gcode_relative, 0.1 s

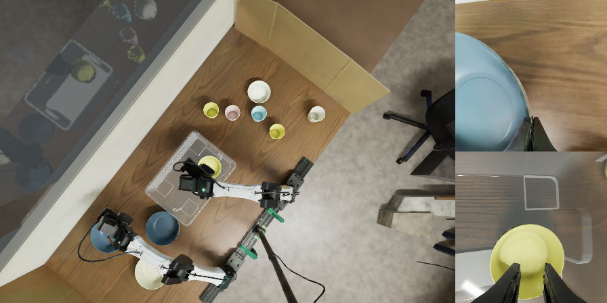R 416 -84 180, 37 -25 -89, -8 -97 24, 19. L 579 350 140, 45 20 -87, 2 -98 -22, 3. Camera 307 -146 1443, 5 -6 -100, -79 -61 0

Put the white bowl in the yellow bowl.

T1 G91 G1 X-0.9 Y-12.1 Z0.8 A0.0 B0.2 C-0.5 S19.6
T2 G91 G1 X-3.2 Y-7.1 Z11.6 A-0.1 B-0.2 C-0.7 S0.0
